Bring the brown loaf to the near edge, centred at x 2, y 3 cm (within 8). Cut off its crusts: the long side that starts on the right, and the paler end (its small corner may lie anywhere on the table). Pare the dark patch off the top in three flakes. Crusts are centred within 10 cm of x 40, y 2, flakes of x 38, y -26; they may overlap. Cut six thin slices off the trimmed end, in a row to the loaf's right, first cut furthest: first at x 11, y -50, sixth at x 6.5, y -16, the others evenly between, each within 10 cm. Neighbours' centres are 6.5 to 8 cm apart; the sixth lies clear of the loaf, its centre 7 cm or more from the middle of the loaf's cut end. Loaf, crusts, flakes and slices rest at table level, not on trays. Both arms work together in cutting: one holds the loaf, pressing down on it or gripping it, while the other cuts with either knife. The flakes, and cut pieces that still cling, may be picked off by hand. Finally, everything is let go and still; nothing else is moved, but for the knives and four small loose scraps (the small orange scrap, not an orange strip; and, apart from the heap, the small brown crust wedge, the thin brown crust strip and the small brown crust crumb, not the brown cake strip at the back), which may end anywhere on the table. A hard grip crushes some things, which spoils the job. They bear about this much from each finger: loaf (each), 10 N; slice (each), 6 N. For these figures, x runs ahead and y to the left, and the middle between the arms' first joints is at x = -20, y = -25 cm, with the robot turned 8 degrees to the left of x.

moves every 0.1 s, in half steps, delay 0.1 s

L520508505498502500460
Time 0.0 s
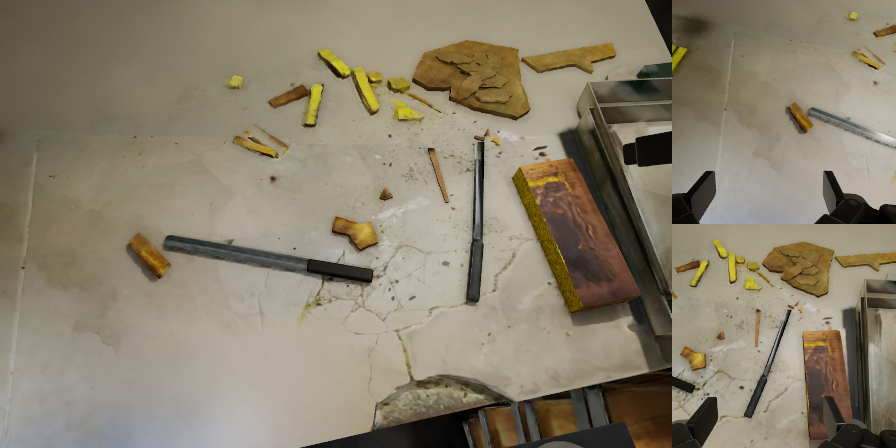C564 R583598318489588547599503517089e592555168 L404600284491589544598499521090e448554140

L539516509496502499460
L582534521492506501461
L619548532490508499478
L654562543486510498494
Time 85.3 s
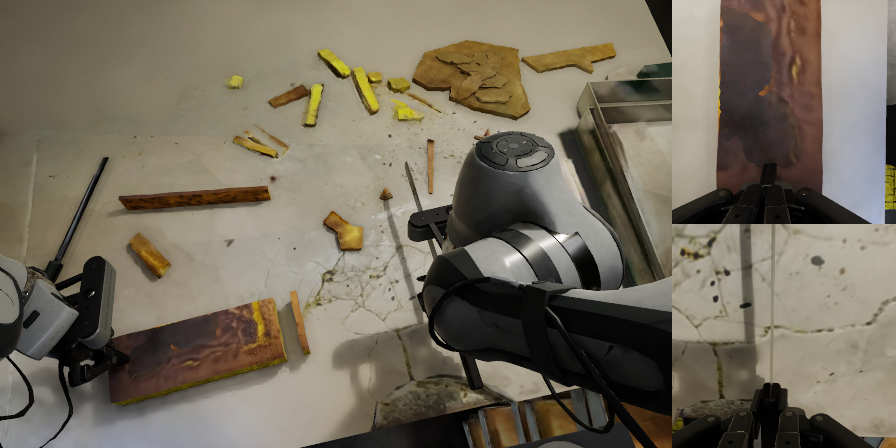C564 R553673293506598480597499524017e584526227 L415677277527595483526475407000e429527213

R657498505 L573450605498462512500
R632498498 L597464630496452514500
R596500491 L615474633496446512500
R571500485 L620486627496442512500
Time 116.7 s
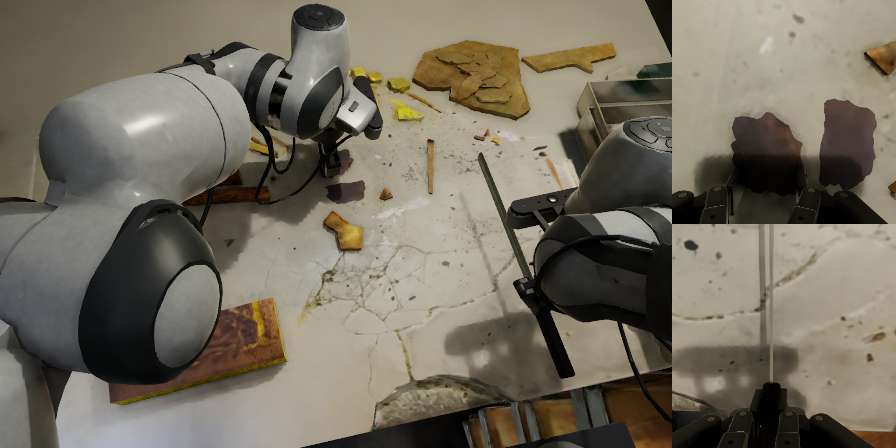C564 R579673295504598480597501524017e588527221 L493692376501600500522500403046e450577274

L494494497
L493496495
L495498495
L497498495
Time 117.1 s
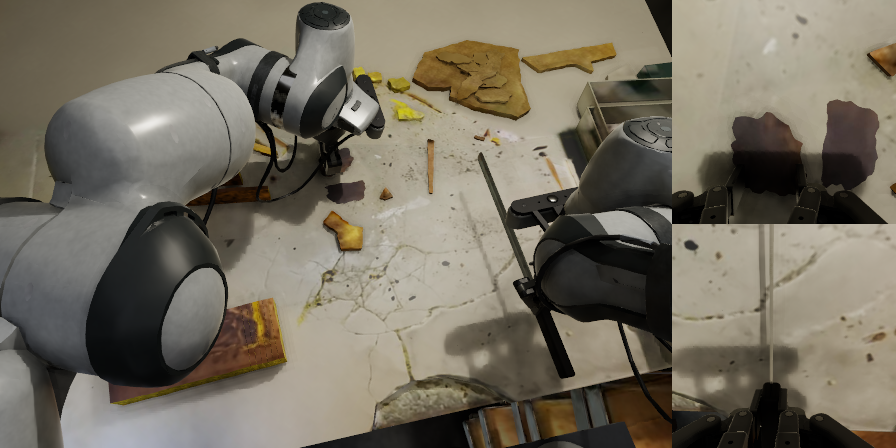C564 R579673295504598480597501524017e588527221 L493692376500600500523500403046e451577274

L499496496
L499496496
L501496496
L501496496
L501498496
hold
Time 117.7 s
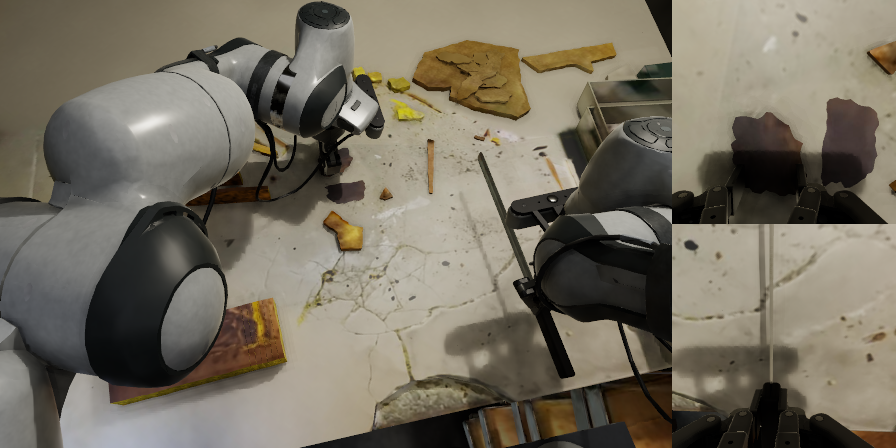C564 R579673295504598480597501524017e588527221 L493691376500600500523500403046e451576274

hold
hold
hold
hold
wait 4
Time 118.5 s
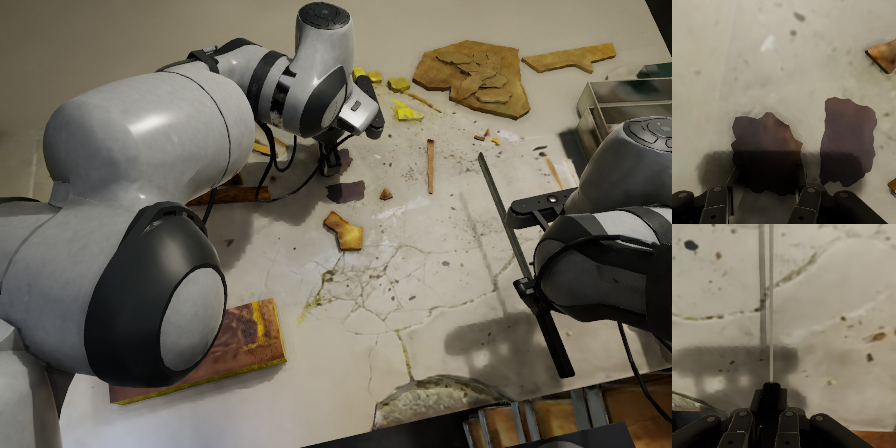C564 R579673295504598480597501524017e588527221 L493691376499600500523500403046e451576274

hold
hold
hold
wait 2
L500502502500500500520
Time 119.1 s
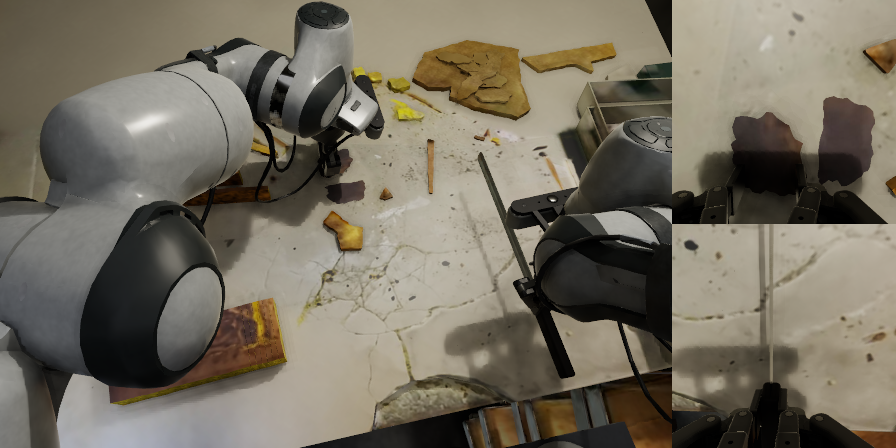C564 R579673295504598480597501524017e588527221 L493691375500600500523500403046e451576274

L500504502500500500520
L500504502500500500520
L500504502500500500510
L500482502
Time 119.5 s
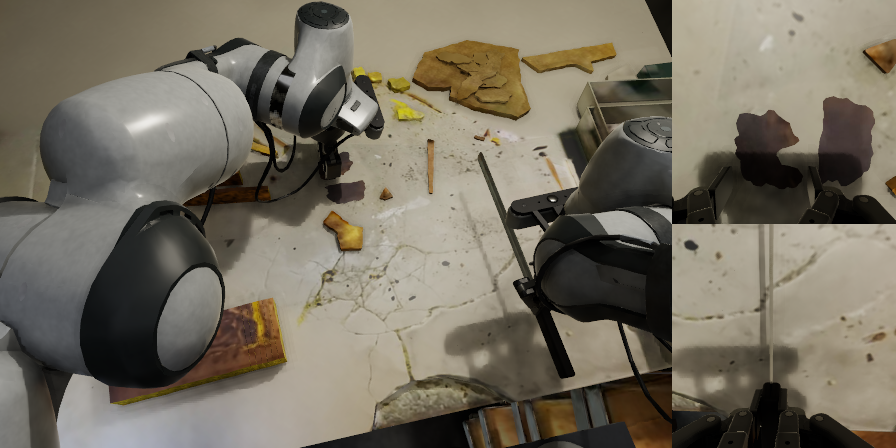C564 R579673295504598480597501524017e588527221 L493691375500600500523500403066e451576274

L500460502
L498430498
L495408491
L475410462498500500482
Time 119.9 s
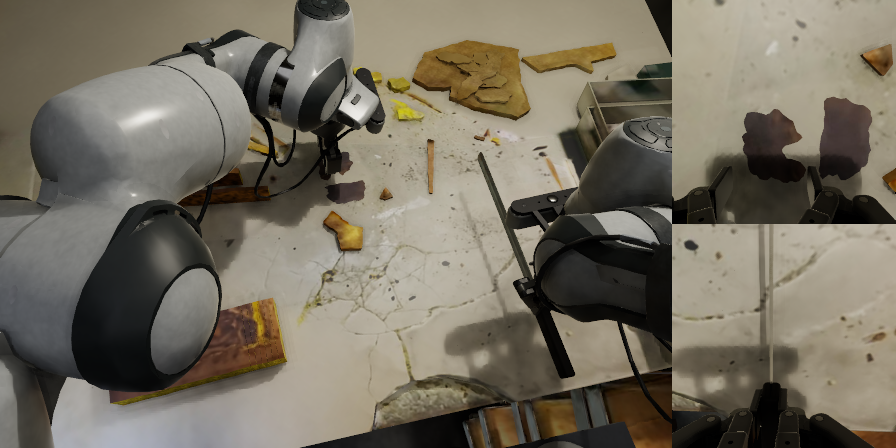C564 R579673295504598480597501524017e588527221 L493686376500600501523501403066e450573273

L458422436496500499482
L425450385496498499482
L400470347
L381482320
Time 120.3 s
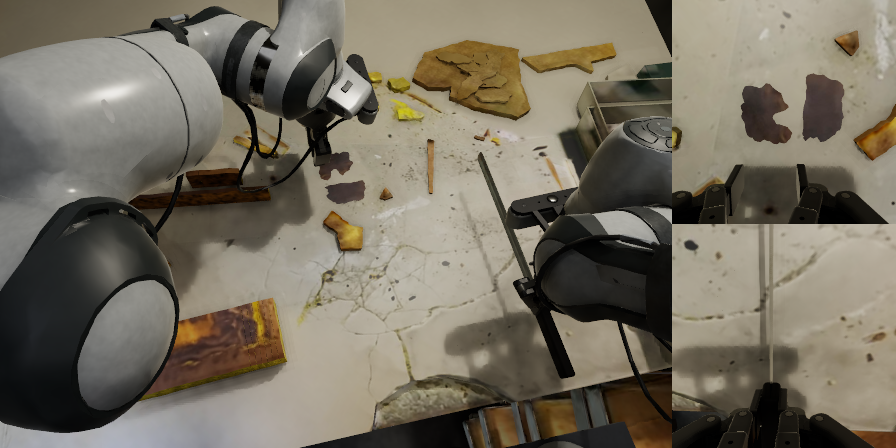C564 R579673295504598480597501524017e588527221 L486675370498600501523501403048e446561266

L373484303
L370482299
L374478301
L377474308501498496500
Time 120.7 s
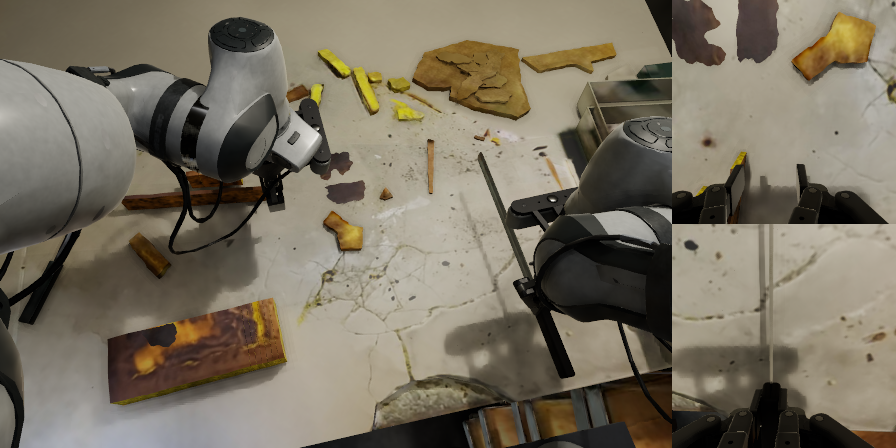C564 R579673295504598480597501524017e588527221 L467675344498600499523500403048e439543249

L380472314501496496500
L381470318503496494500
L381470324505496495500
L385468337506496497500
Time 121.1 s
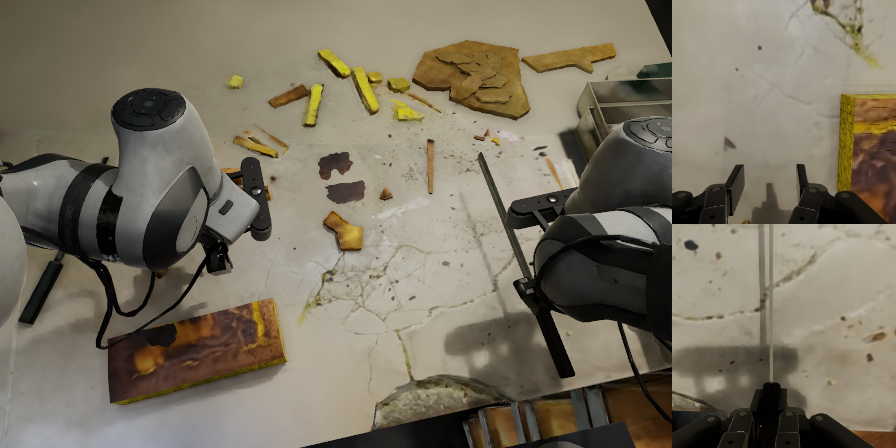C564 R579673295504598480597501524017e588527221 L448674315498600497524497403048e436531228

L390468348506498497500
L410474375508498497500
L427482399508498497500
L455502441509498495500
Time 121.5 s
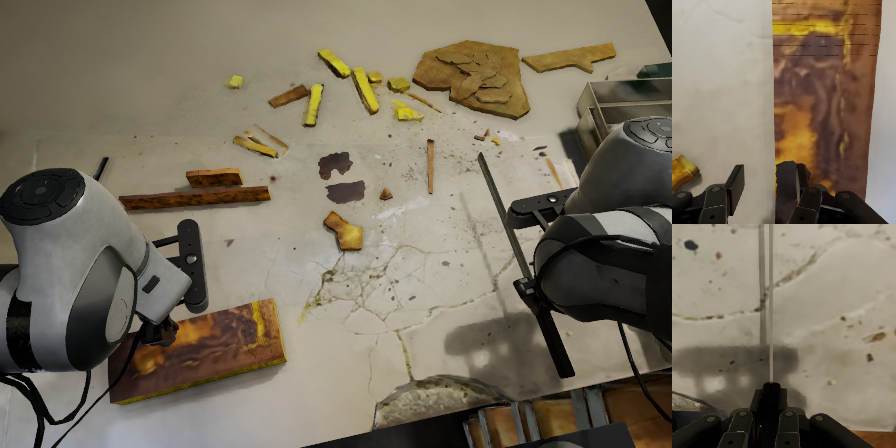C564 R579673295504598480597501524017e588527221 L431673291498600496525497403048e438527208

L477518475509498495500
L494526501507498495500
L500530516505500495500
L501522522505500495500
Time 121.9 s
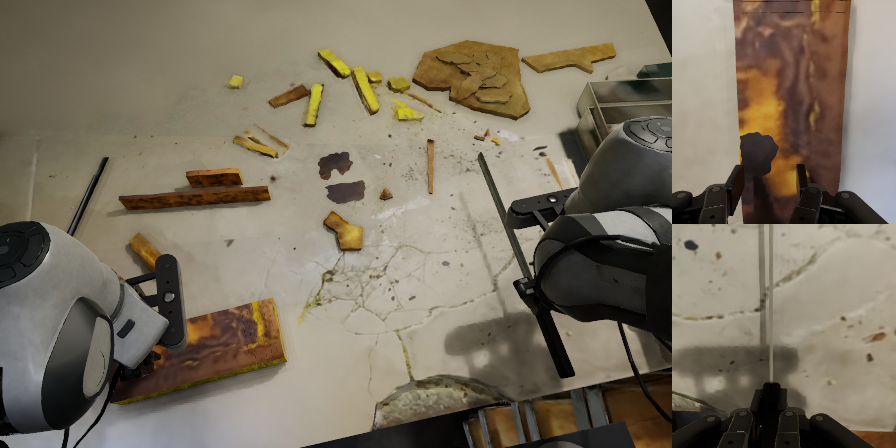C564 R579673295504598480597501524017e588527221 L426676282497600498525499403048e439526202

L500514526503500494500
L500508526
L498502528
L498498528
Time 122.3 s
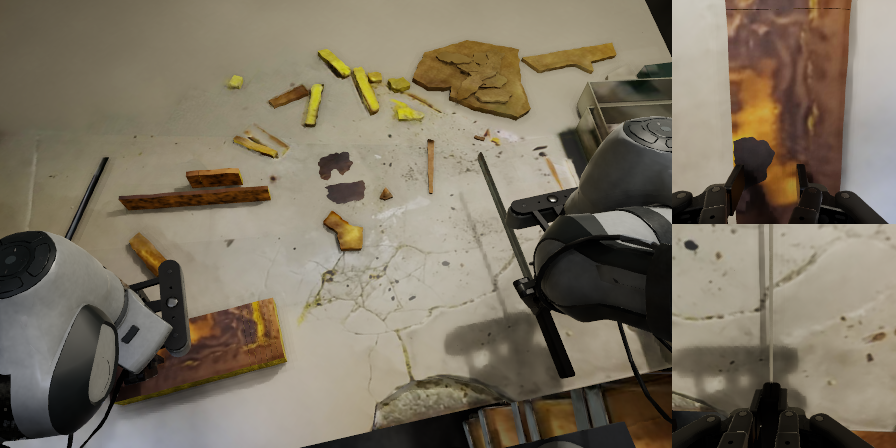C564 R579673295504598480597501524017e588527221 L426679281498600498525499403048e438526205

L498498530
L498498526
L499500522
L502502514
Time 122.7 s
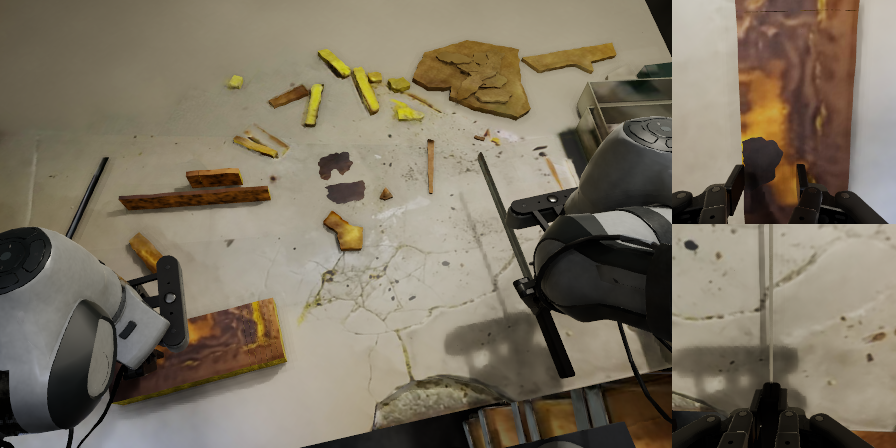C564 R579673295504598480597501524017e588527221 L426678284499600500525500403048e437526206

L503502506
hold
hold
L503496496
